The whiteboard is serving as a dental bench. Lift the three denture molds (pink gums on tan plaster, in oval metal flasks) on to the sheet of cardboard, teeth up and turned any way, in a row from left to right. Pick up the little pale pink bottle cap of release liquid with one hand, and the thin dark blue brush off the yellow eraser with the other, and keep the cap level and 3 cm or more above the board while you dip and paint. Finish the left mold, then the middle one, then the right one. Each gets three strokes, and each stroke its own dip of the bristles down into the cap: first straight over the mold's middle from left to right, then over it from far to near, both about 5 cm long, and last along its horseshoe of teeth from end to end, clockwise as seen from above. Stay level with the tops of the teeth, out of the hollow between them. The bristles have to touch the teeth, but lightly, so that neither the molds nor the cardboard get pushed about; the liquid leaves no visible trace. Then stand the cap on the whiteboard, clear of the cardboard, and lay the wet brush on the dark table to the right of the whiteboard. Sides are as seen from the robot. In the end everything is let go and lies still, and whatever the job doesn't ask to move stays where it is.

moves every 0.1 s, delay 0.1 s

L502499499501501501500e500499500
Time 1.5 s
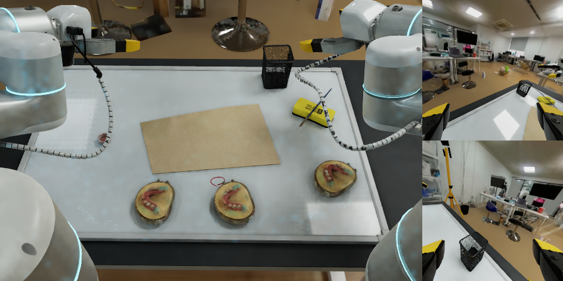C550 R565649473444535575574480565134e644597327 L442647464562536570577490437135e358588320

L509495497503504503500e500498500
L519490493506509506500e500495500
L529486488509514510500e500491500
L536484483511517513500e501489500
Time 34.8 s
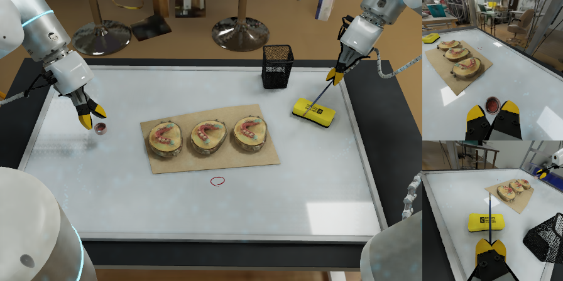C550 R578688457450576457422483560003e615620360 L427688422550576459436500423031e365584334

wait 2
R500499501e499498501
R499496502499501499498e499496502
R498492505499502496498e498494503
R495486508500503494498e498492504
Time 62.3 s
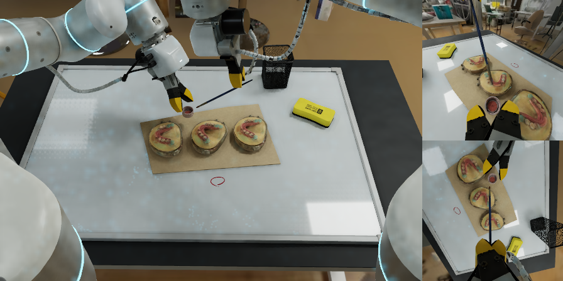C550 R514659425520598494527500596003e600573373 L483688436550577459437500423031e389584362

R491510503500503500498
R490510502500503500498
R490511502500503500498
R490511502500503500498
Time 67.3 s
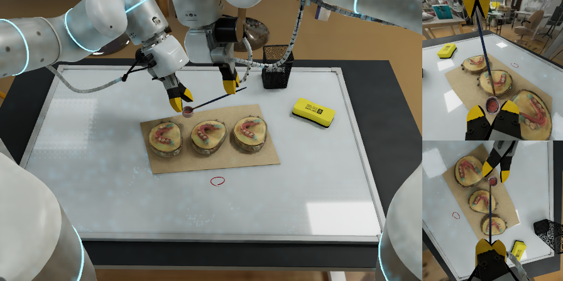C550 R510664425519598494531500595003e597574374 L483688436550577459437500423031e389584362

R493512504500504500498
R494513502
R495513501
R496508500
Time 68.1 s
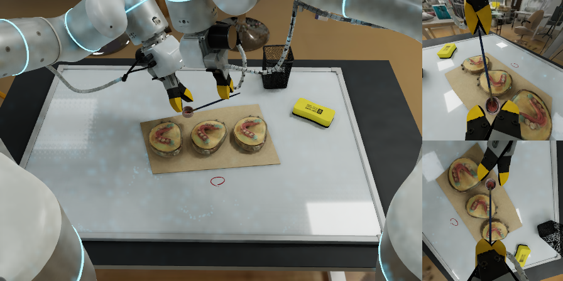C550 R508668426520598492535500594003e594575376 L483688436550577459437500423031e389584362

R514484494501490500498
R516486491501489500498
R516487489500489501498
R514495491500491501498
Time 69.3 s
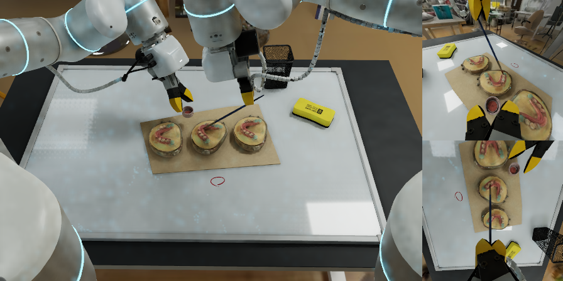C550 R521667419521598500499500600003e609573367 L483688436550577459437500423031e389584362

R511510492500493500498
R506510495499496500498
R502509498499500500498
R497509502500503500498
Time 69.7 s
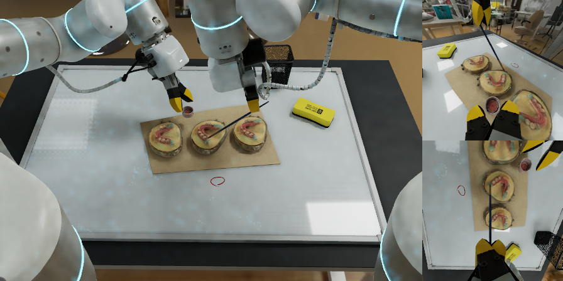C550 R523670417521598502492500600003e612574365 L483688436550577459437500423031e389584362

R495508503500504500498
R494505504500504500498
R493503504500505500498
R492501504500506500498
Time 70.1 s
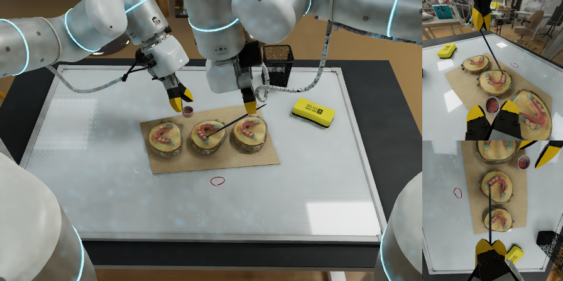C550 R522673418521598500498500600003e610574367 L483688436550577459437500423031e389584362

R493501505500506500498
R494501506500505500498
R495500506500506500498
R497500505500506500498
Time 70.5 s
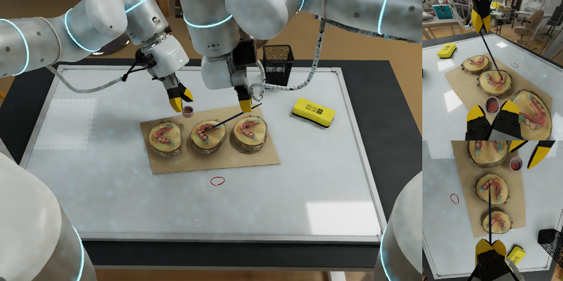C550 R519673419521598499506500600003e607575369 L483688436550577459437500423031e389584362

R498500506500506500498
R502500506500506500498
R504501506500505500498
R508501505500505500498
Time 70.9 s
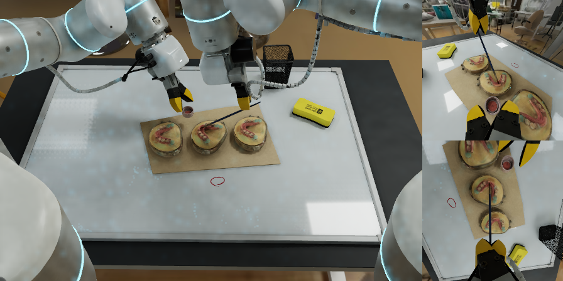C550 R519673421521598497514500599003e605575370 L483688436550577459437500423031e389584362

R510501504500504500498
R512501503
R512500502500502500498
R513500500
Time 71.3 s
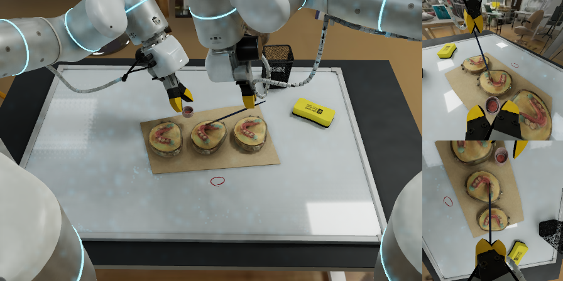C550 R523673422521598496518500598003e607575369 L483688436550577459437500423031e389584362

R513501499500499500498
R513501498
R513501498500498500498
R513501498
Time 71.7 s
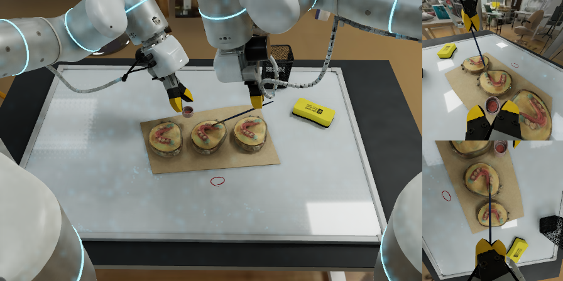C550 R527673422521598496517500599003e610574367 L483688436550577459437500423031e389584362

R513501498500499500498
R509496499
R505491499
R513485504501504501498
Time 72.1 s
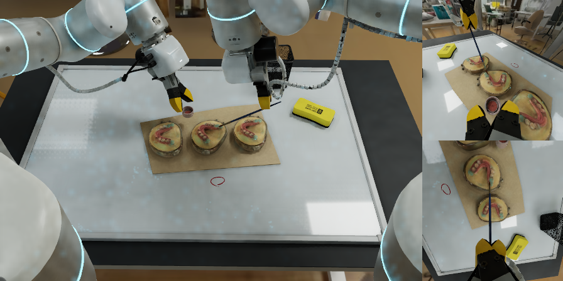C550 R532673422521598496515501599003e614574364 L483688436550577459437500423031e389584362

R522481509501509501498
R530479513501513500498
R530478515501513500498
R517486510500508501498
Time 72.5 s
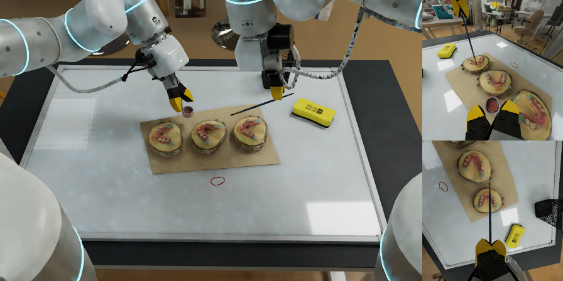C550 R540666424521598494527500596003e617572361 L483688436550577459437500423031e389584362

R507494505500503501498
hold
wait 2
L518501503e510500508
L556501508e532502524
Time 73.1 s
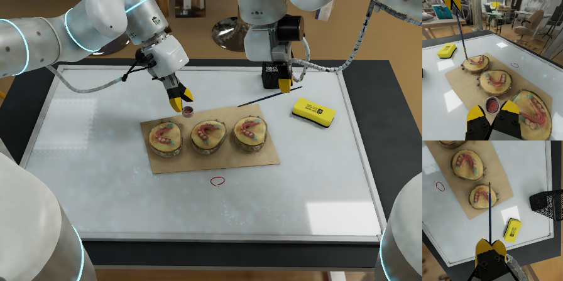C550 R543664426520598493532500595003e619572359 L483688436550576459437500422031e391584364

L589501508e553502536
L587500501500504500490e552502532
L550501496500504500490e531501518
L515503498
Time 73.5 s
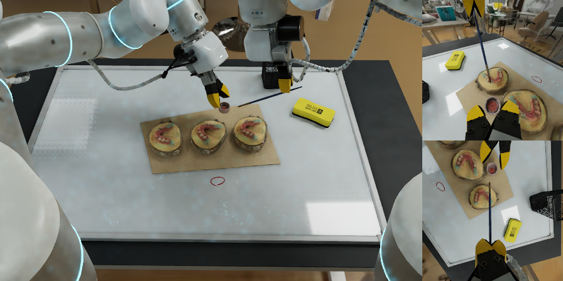C550 R543664426520598493531500595003e619572359 L510687438550576459437500423031e404585372

L498503502
L497502501
hold
hold
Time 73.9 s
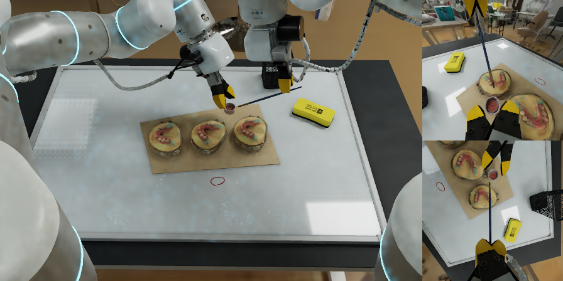C550 R543664426520598493531500595003e618572359 L511688439550576459436500423031e406585373

R495501505500499498498
R492502509499498497498
R491502508499498497498
R491504505500501499498
R490506504501504500498
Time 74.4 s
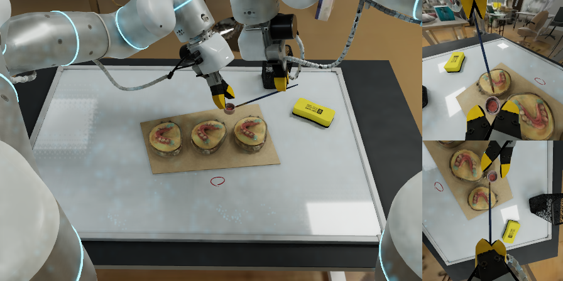C550 R541664428523597492530500595003e615571362 L511688439550576459436500423031e406585373

R491510504500504500498
R491512503499503500498
R493513502
R494513501
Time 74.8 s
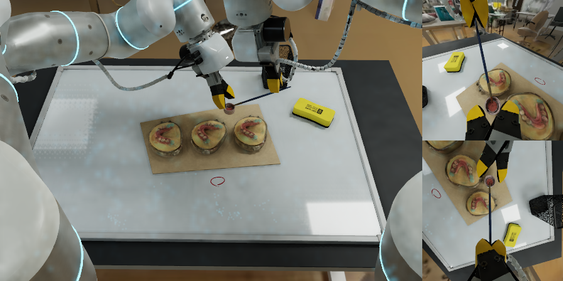C550 R537667429522597492534500594003e612572365 L511688439550576459436500423031e406585373

R497509500
R499505500
R502494500
R506486500
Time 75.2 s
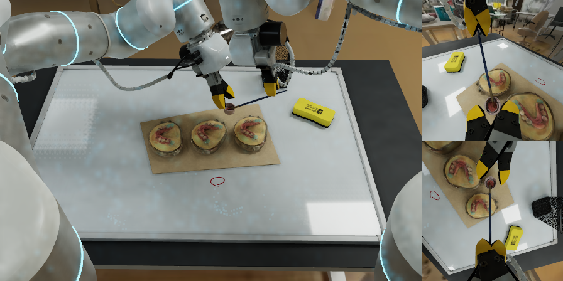C550 R536670429522597491535501594003e611573366 L511688439550576459436500423031e406585373

R512482496501493500498
R517483491501487500498
R515494488501489500498
R510505491500492500498
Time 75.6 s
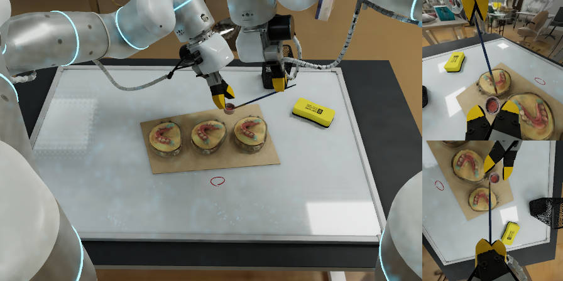C550 R540664427523597494524500597003e615571362 L511688439550576459436500423031e406585373

R508511492500493500498
R508513492500493499498
R508514491499493499498
R507513491499493500498
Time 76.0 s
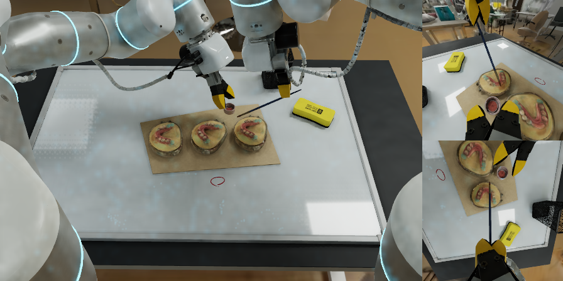C550 R543668425523597497513500599003e619572359 L511688439550576459436500423031e406585373

R506511494500496500498
R506510497
R508509498
R511509499
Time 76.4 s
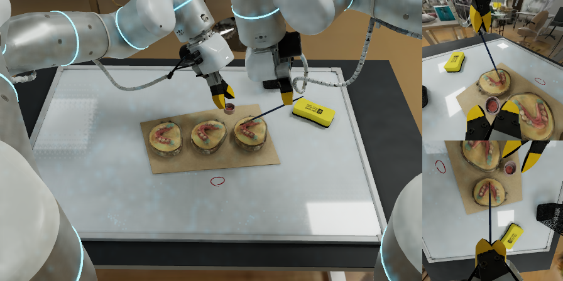C550 R545672424523597498508500600003e621572357 L511688439550576459436500423031e406585373

R514505499
R516503499
R517502499
R517501499
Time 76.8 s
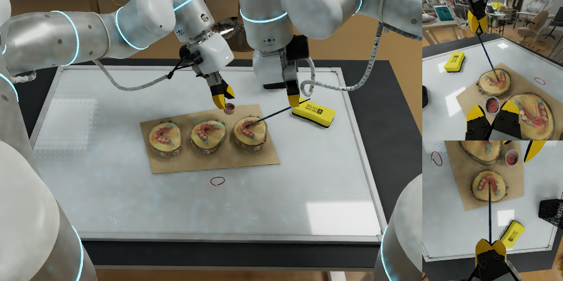C550 R550673424523597498508500600003e623573355 L511688439550576459436500423031e406585373

R516501499
R516501500
R516501500
R516501499
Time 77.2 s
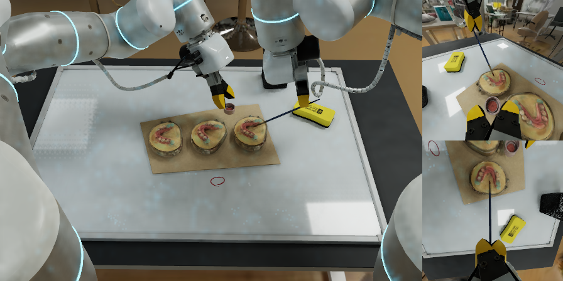C550 R556673424523597498508500600003e626573351 L511688439550576459436500423031e406585373

R511497499
R506492499
R487483503500506500498
R470476508500511500498
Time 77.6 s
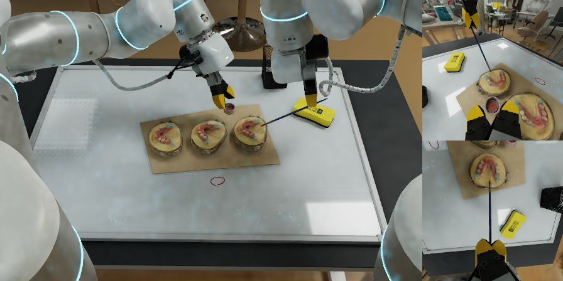C550 R559672423524597497511500599003e627572350 L511688439550576459436500423031e406585373

R458473514501511500498
R455472515501511501498
R471483511500506501498
R488493507
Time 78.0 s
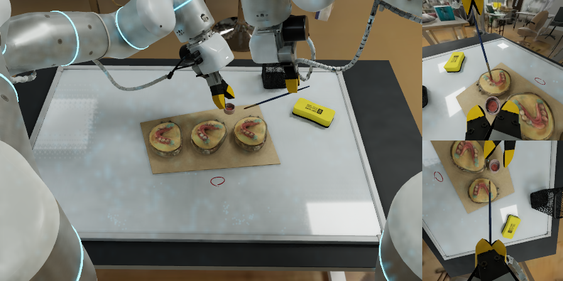C550 R546663426523597493526500596003e619570358 L511688439550576459436500423031e406585373

hold
hold
hold
R497504501500501500498
R492508502500503500498
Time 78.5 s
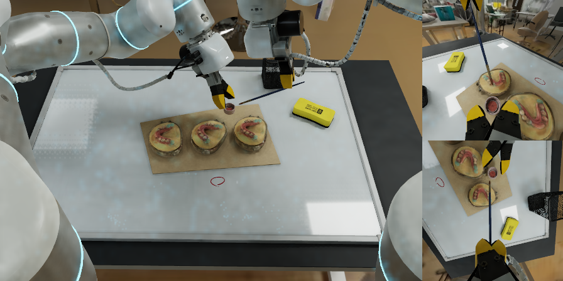C550 R544662427523597493527500596003e617570360 L511688439550576459436500423031e406585373

R491509502
R490510502500502500498
R490511502500504500498
R492510502
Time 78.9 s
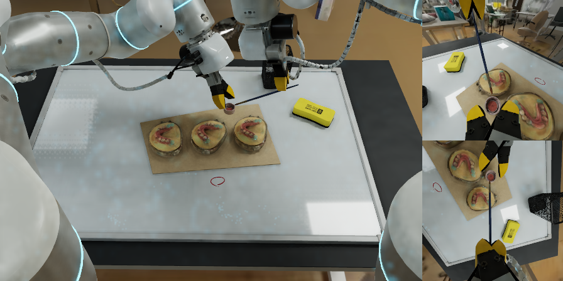C550 R541665428522597493532500595003e615571362 L511688439550576459436500423031e406585373

R492510502500502500498
R491511502
R492512501500502500498
R493512500
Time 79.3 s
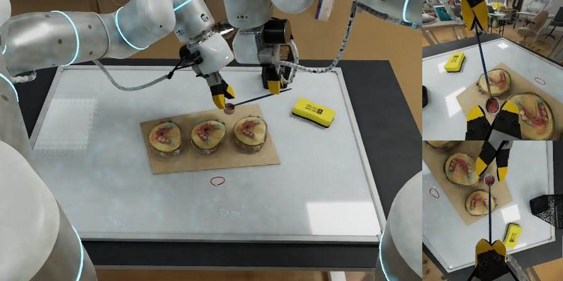C550 R537669429522597492535500594003e612572365 L511688439550576459436500423031e406585373

R496508501
R498504500
R502494500
R506486500500499500498
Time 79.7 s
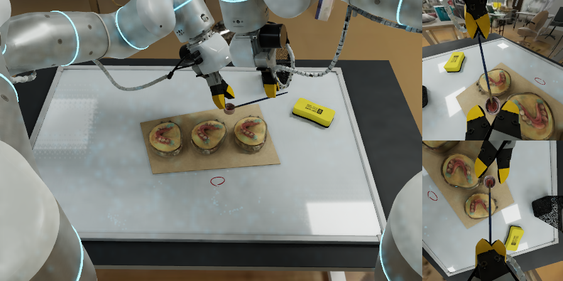C550 R536671429522597491536500593003e611573366 L511688439550576459436500423031e406585373

R517480498500496500498
R526477496500493500498
R524489496501495500498
R516502498501498501498
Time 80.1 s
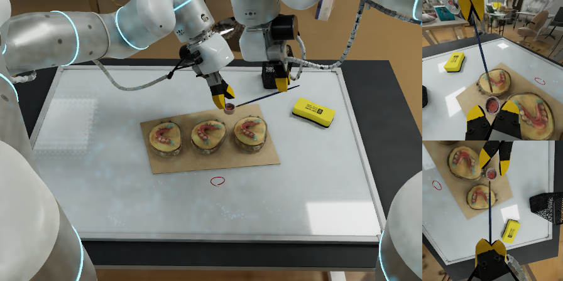C550 R543665428523597492529500596003e615571362 L511688439550576459436500423031e406585373

R512510496500498500498
R512512496500498499498
R512512496500497500498
R511511497
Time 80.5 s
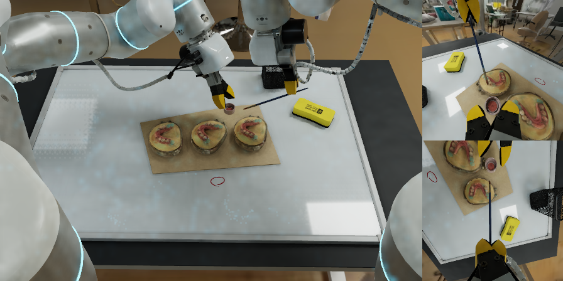C550 R548667428523597494526500597003e619571358 L511688439550576459436500423031e406585373

R512511497499498500498
R512511497
R508510496500498500498
R504510497
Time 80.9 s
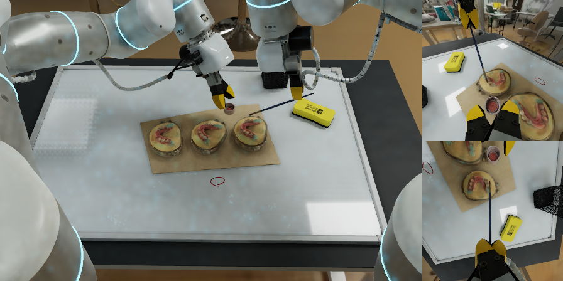C550 R552671427523597494523500597003e622572356 L511688439550576459436500423031e406585373

R501508495500496500498
R501507495500494499498
R501504493500493500498
R501502492500493500498
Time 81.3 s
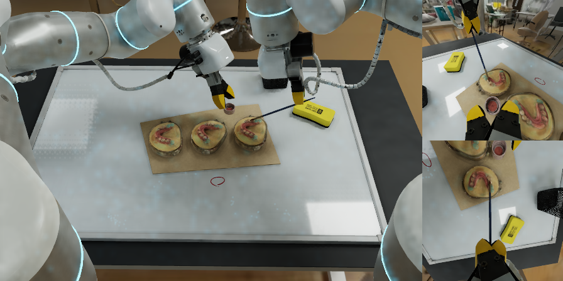C550 R552674426523597496517500599003e623573355 L511688439550576459436500423031e406585373

R502501492500493500498
R501501492500492500498
R501501492500492500498
R501501492500492500498
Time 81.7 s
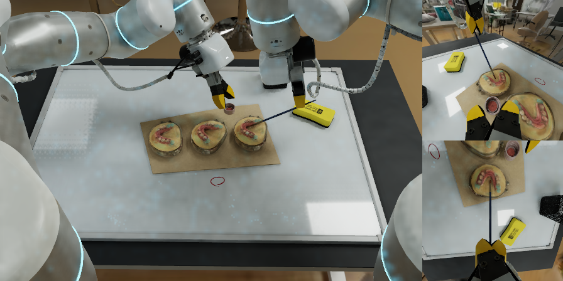C550 R553674423524597499506500600003e625573353 L511688439550576459436500423031e406585373

R501501492500492500498
R501501492500493500498
R501497494500495500498
R500492496
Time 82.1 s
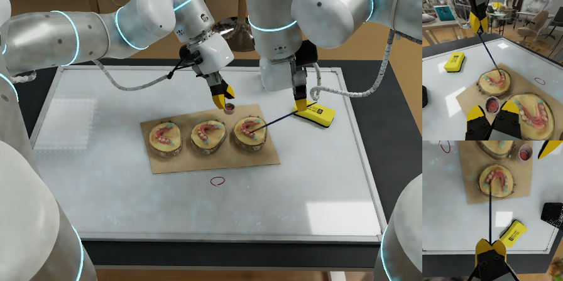C550 R553674421524597501496500600003e627572351 L511688439550576459436500423031e406585373

R494488503500505500498
R486486508500510500498
R481486513501512500498
R479486514501512500498
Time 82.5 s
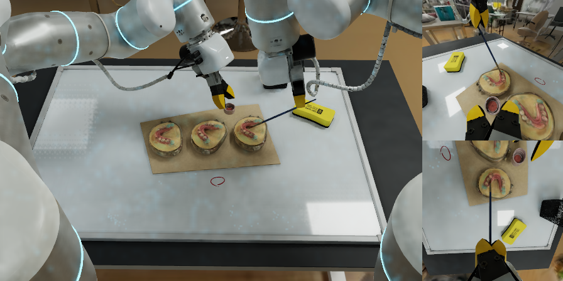C550 R551670421524597498505500600003e625571353 L511688439550576459436500423031e406585373

R479486514500512500498
R479486514500513501498
R486491510501507501498
R494496506
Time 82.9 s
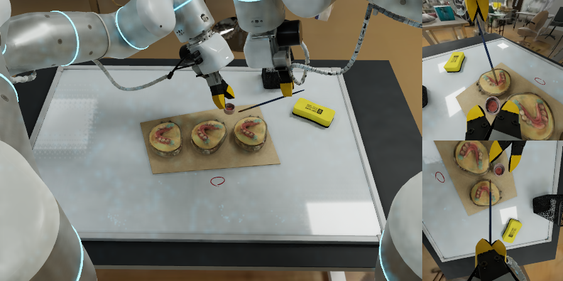C550 R544665425523597494523500597003e618570359 L511688439550576459436500423031e406585373

R499499501
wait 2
R496503502500503500498
R492506503500506500498
R489508504500507500498
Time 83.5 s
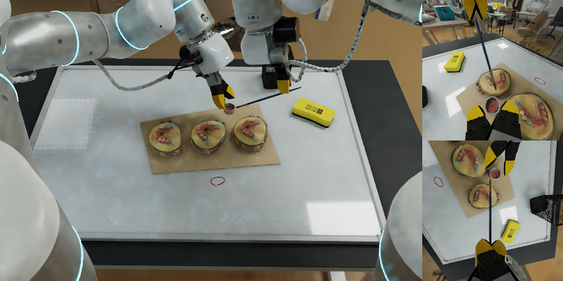C550 R542665427523597494526500596003e616571361 L511688439550576459436500423031e406585373

R489508504499506500498
R491510503499504500498
R492512503500504500498
R493513501
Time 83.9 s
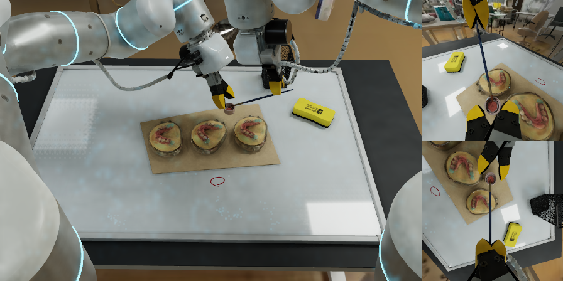C550 R538668428522597492534500594003e613572364 L511688439550576459436500423031e406585373

R494512501
R496508500
R498504499
R503494499
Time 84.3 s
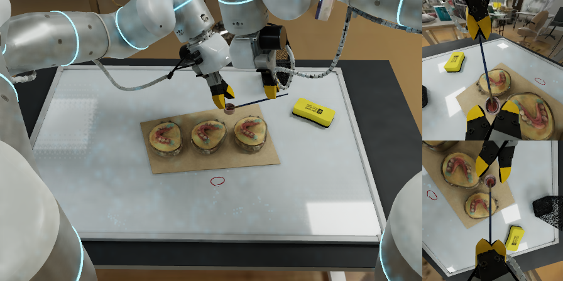C550 R536672429522597492535500594003e611573366 L511688439550576459436500423031e406585373

R507486499
R513483497500495500498
R516484494500491501498
R519486491500490500498
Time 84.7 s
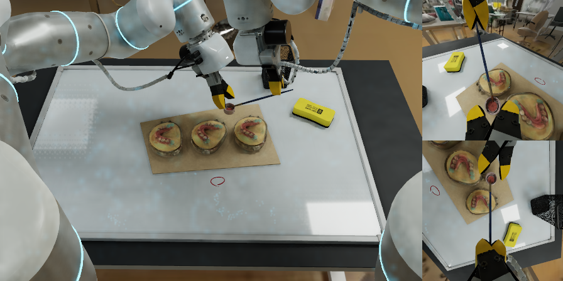C550 R539667428523597493530500595003e613572363 L511688439550576459436500423031e406585373

R520486491500490500498
R516495492500491500498
R513503493501493500498
R512508492500493500498
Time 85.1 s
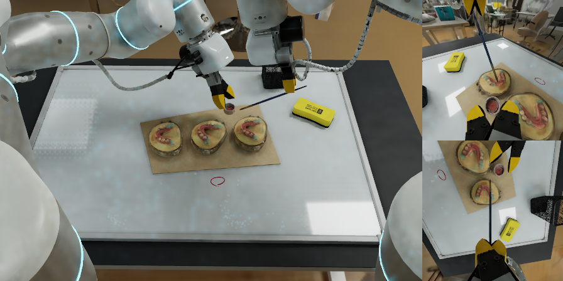C550 R546664426524597496517500599003e620570358 L511688439550576459436500423031e406585373

R513510491499493500498
R514510492500494500498
R513510492500494500498
R512509491499493500498
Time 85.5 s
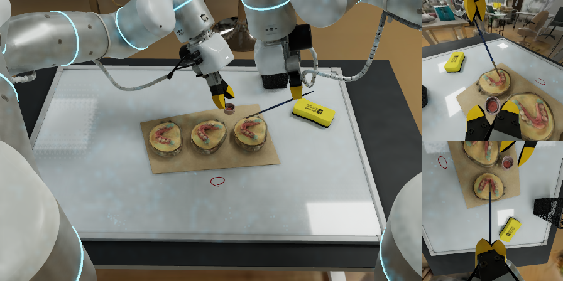C550 R550667423524597499507500600003e624570353 L511688439550576459436500423031e406585373

R512510491499493500498
R512510492500493500498
R512510492500493500498
R511509491500494500498
